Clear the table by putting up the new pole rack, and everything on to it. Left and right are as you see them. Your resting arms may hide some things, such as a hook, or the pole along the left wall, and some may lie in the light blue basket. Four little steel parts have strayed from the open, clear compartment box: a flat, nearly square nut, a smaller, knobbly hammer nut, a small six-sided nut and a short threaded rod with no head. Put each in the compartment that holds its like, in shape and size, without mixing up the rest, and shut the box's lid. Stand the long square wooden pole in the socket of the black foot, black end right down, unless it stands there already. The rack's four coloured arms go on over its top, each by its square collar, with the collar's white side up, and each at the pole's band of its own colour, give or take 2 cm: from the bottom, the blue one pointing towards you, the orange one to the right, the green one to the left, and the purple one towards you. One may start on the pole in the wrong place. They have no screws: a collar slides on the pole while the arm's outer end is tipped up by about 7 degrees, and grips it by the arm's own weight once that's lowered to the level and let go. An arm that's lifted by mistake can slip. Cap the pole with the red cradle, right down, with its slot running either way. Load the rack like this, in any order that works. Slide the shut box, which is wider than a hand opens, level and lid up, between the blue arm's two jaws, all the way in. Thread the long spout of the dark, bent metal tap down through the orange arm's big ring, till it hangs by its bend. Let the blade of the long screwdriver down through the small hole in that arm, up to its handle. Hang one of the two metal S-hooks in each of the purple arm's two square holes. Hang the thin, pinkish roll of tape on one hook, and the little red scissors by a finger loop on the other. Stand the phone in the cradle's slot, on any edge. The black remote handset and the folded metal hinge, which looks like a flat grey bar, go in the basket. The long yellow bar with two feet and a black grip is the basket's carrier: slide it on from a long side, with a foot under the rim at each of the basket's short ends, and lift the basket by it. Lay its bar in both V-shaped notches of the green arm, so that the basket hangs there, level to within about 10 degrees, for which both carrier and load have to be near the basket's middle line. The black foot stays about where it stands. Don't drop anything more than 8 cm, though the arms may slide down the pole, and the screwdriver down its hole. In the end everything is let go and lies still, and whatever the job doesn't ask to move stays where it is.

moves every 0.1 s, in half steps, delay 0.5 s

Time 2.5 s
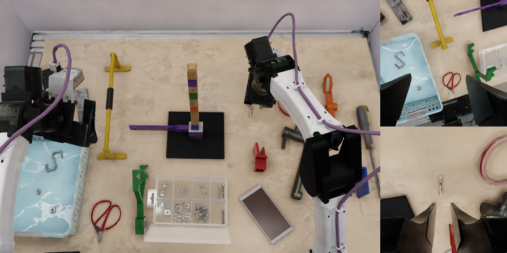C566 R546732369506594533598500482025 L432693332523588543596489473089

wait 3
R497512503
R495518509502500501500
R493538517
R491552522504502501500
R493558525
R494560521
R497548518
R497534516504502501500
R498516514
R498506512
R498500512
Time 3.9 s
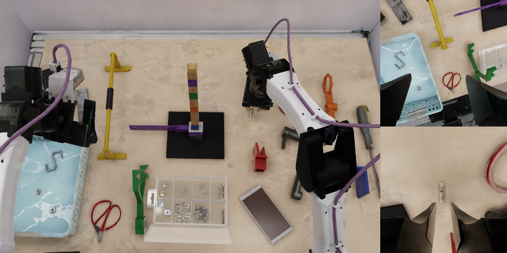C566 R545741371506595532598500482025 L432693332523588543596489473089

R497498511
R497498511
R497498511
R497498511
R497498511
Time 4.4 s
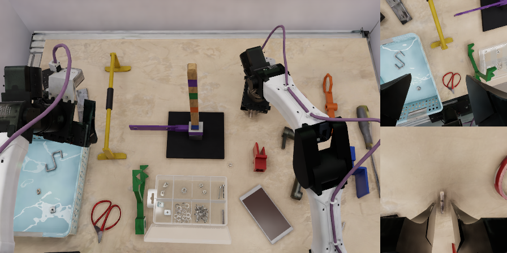C566 R545745371507595531598499482025 L432693332523588543596489473089

R497498511
R498498508
R500500500
R501502496
R504502495
R504502493
R504502495
R502502494
R502502494
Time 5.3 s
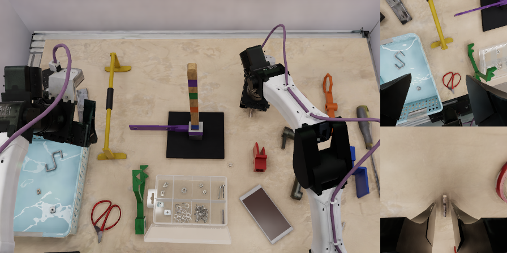C566 R544745374506594534598501481025 L432693332523588543596489473089

R502502494
R502502494
R502502494
R502502494
R501502496
R501502498500500500476
R501500498500500500476
R501500498500500500484
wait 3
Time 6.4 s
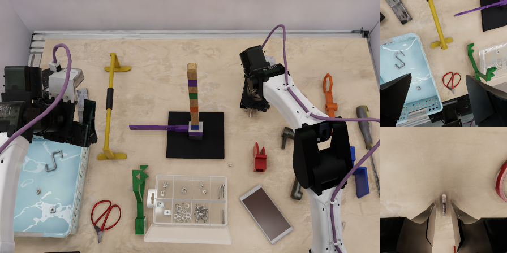C566 R544745373506594533598500481017 L432693332523588543596489473089

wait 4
R501488496498500499496
R503476490496500499496
R496448478
R490422464494500500496
R473404423493498504496
R454388394497496510496
R437386362498494514496
R430394343495494515496
R421424339491494516496
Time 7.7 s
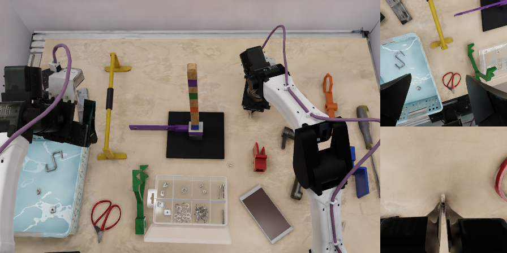C566 R545745370507595530598498481005 L432693332523588543596489473089

R416452333483496516496
R411474329477494514496
R409482331474494511496
R418482335474494509496
R429480339475496507496
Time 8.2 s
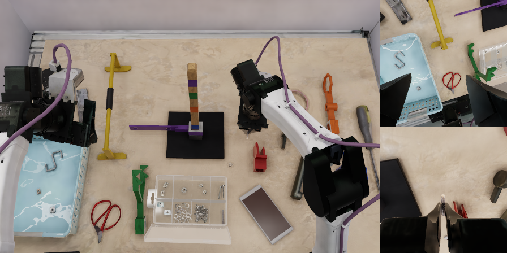C566 R537731344504597524599499486005 L432693332523588543596489473089

R451478358477498506496
R466476377480500504496
R478474412486500504496
R484476437491500503496
R488474463494502505496
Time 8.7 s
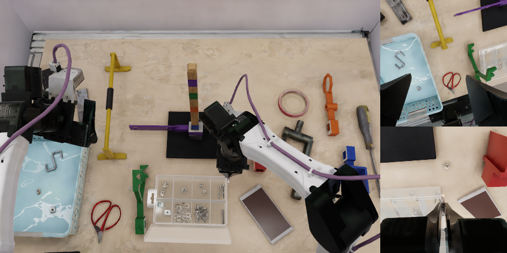C566 R521732312502600508600499495005 L432693332523588543596489473089

R492476479496502505496
R495474488496502505496
R495474490
R494474492
R494474492
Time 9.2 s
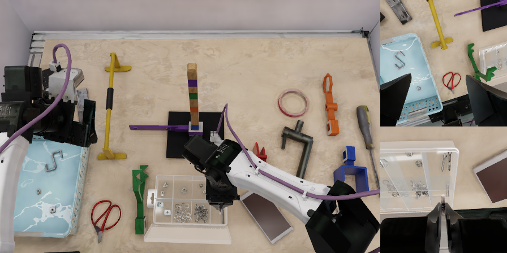C566 R517732295503600501600497498005 L432693332523588543596489473089

R493476496
R492480498
R491486502
R493492504
R494498505
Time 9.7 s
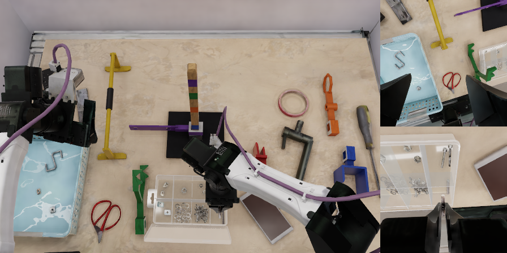C566 R517732294503600499600497498005 L432693332523588543596489473089

hold
hold
hold
R497512503502500501496
R492522506503500503496
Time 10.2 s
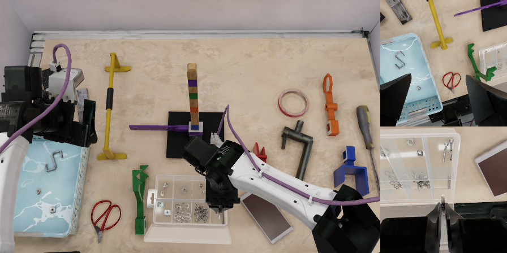C566 R516729294500600499600500497005 L432693332523588543596489473089

R492536506
R494550505
R500562500
R501568498
R503566497
R506564495497500495496
R506552495497500495496
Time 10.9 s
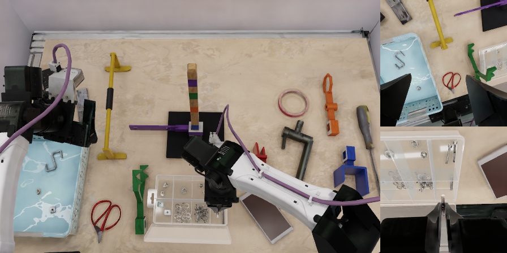C566 R515730295498600500600502497005 L432693332523588543596489473089

R503540497
R505532497
R507530496497500495496
R510530495498500493496
R510530495496500493496
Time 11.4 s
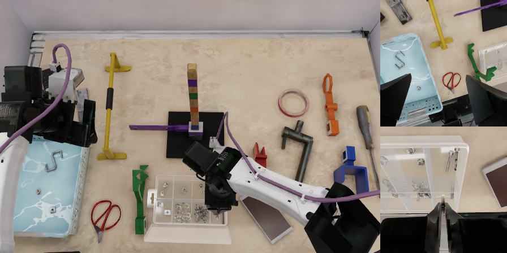C566 R516737294498600501600502498005 L432693332523588543596489473089

R510526495496500493496
R507518498
R504506501
hold
R499498502
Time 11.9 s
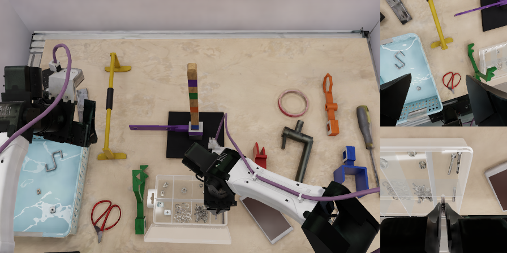C566 R515739294498600501600502498005 L432693332523588543596489473089

R501498502
hold
hold
hold
hold
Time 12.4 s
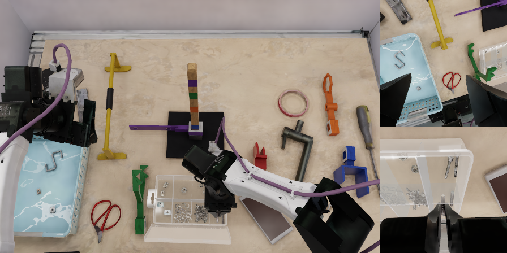C566 R516741293500600499600500498005 L432693332523588543596489473089

hold
R500498500502500501514
R500496500502500501507
R500498500500500500506
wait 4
R503488497
R506478493499500498500
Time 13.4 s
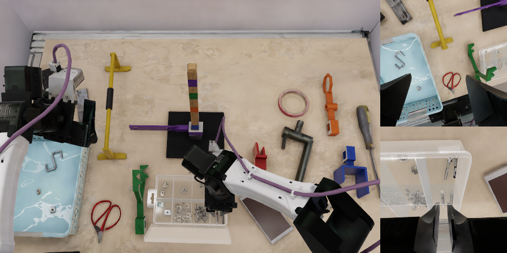C566 R516741294501600500600499498012 L432693332523588543596489473089

R507458492497500497500
R506436493
R498418499
R496410501
R496424501501500502500
R498442499501500502500
R501464496
R501476496
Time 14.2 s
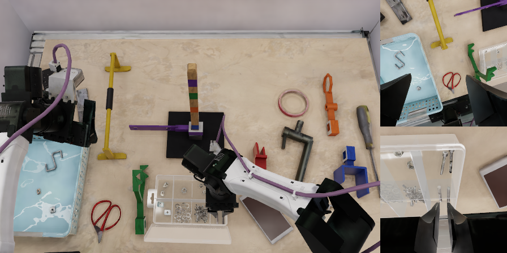C566 R517737293502600498600498498012 L432693332523588543596489473089

R499480498
R496482501
R495484503
R496488501
R498494499
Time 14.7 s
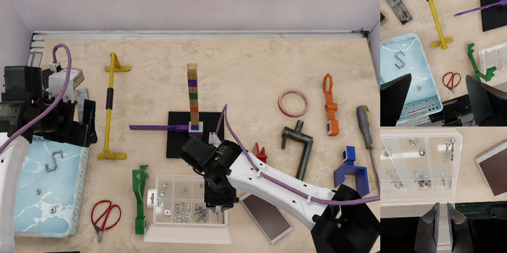C566 R516728294502600499600498498012 L432693332523588543596489473089

hold
hold
hold
hold
R499506516502498501516
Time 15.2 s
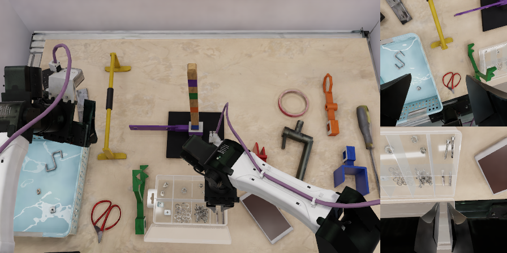C566 R516726294500600500600500498012 L432693332523588543596489473089

R501508532506496502516
R507514567511494503512
R513520596516492503500
R529530634521494500500
R537540655524494497500
R544544647523492494500
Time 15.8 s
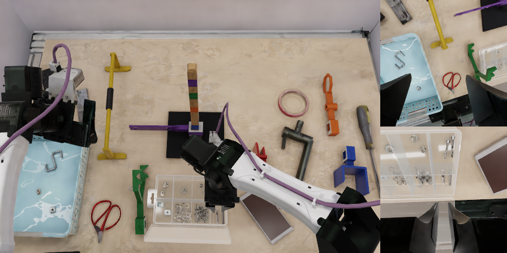C566 R516726294500600500600500498027 L432693332523588543596489473089

R546544631521492494500
R538534597516492494500
R528528573512494495500
R515524548507494496500
R507522531506494495500
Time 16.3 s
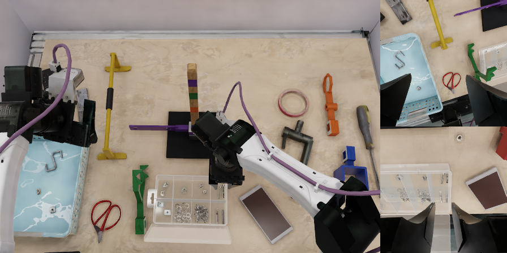C566 R521727314498600510600502496028 L432693332523588543596489473089

R504522522503496497500
R504522520
R505522518
R503522518
R504520516
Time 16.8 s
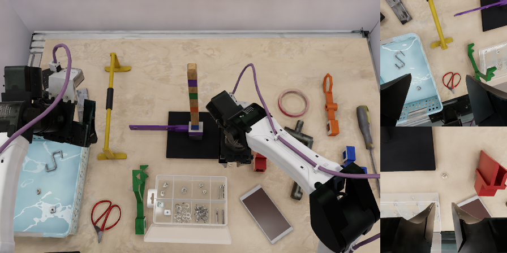C566 R526729325499599516600501497028 L432693332523588543596489473089

R503514511
R502504507
hold
hold
hold
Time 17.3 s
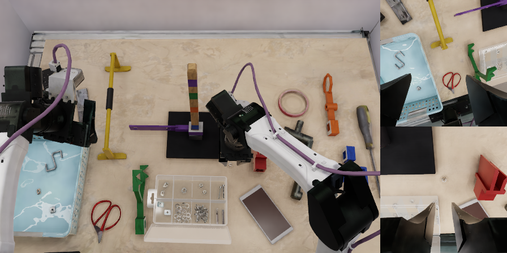C566 R526732326500599516600500498028 L432693332523588543596489473089

hold
R497508503502496501500
R495516509504492501500
R496536513504488501500
R498558514502486501500
R502572507499488498500
R504578499497492497500
R504562495497494497500
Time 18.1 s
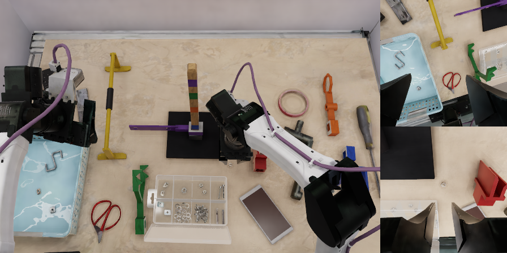C566 R526732328499598518600501500028 L432693332523588543596489473089

R504548493496498499500
R504530495
R504522493
R505518489
R506516487
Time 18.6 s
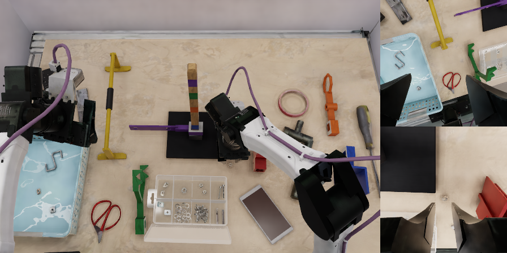C566 R526742330499598519600500506028 L432693332523588543596489473089

R507516485
R507514485
R503510490
R499504496
hold
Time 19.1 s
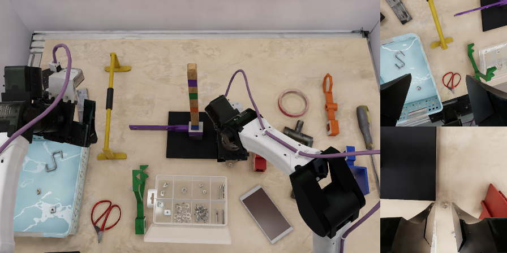C566 R525744331498598520600500506028 L432693332523588543596489473089

hold
R499500498500498500472
R498500499500498500472
R496500499499500502482
R496500499499500502491
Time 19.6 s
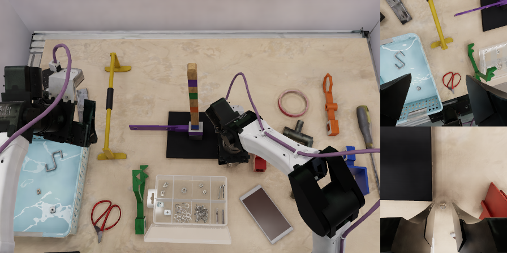C566 R527746330500598518600499506028 L432693332523588543596489473089

R496500499499500502491
R496500499499500502491
hold
hold
hold
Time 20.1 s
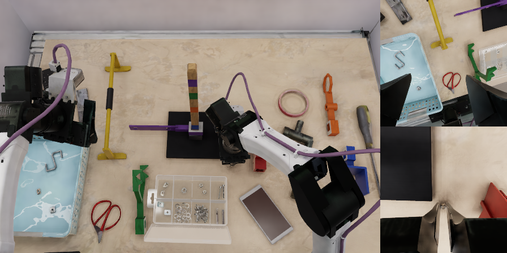C566 R527746330500598518600499506010 L432693332523588543596489473089

hold
R501486496498500499491
R504474493496498499491
R509450476498490499491
R516426461500482500491
R528426421503458503491
R541430385507438506491
R521442381507412506491
R489452411508396509491
R457456448511386512491
R455466455509384511491
R455466455513384512491
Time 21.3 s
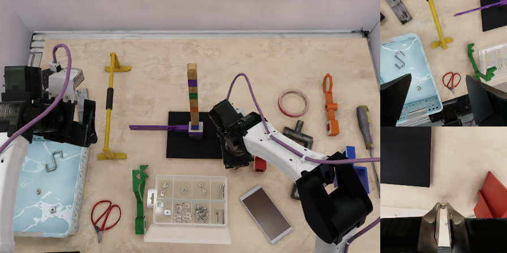C566 R531740320497599514598501519010 L432693332523588543596489473089

R452458457516384515491
R433454472520388518491
R412452488519390520491
R397456515518412518491
R387458537514432515491
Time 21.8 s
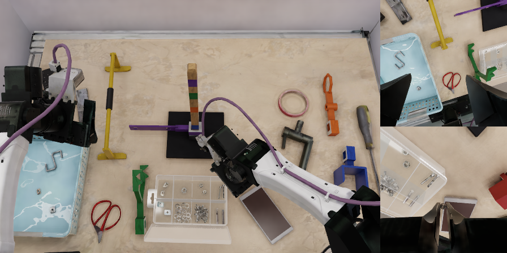C566 R526735306483598509568505573010 L432693332523588543596489473089

R410474536510456509491
R438484525505472504491
R471486508501484502491
R485482502501490502491
R492480498501494502491
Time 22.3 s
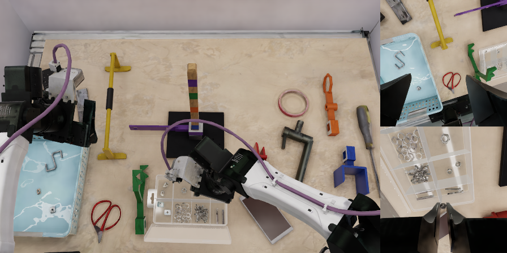C566 R510730305469595504515501599010 L432693332523588543596489473089

R493482496
R493482496
R495482496
R495482496
R496486499
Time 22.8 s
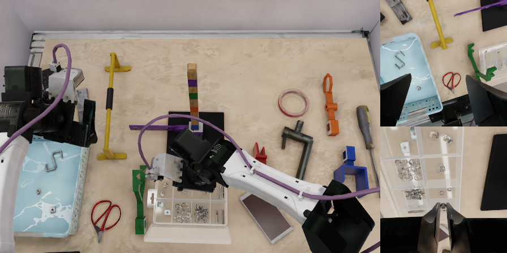C566 R503730308467595502505500600010 L432693332523588543596489473089

R498490499
R500492500
R500494500
R500496500
R498496501
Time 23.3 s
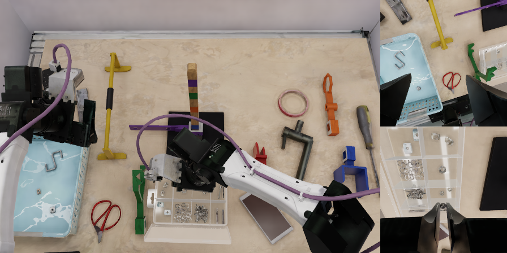C566 R502729308467594502503500600010 L432693332523588543596489473089

R498496501
R498496501
R498496501
R498496501
R499496502
R499496502
R499496502
R494508505501500504491
R491522508503500505491
R493544508
R499564504
R509572498499498498491
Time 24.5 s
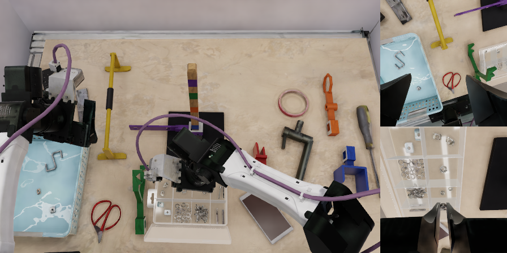C566 R502728308467594501503500600010 L432693332523588543596489473089

R511572497495498494491
R509558498495500494491
R508548500495500494491
R509544498495500494491
R511542497493500494491
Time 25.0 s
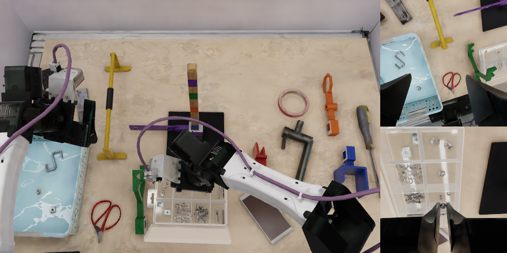C566 R501732308464593503503498600010 L432693332523588543596489473089

R512542495494500492491
R514542496494500492491
R512538493494500492491
R509526497495500494491
R504508499
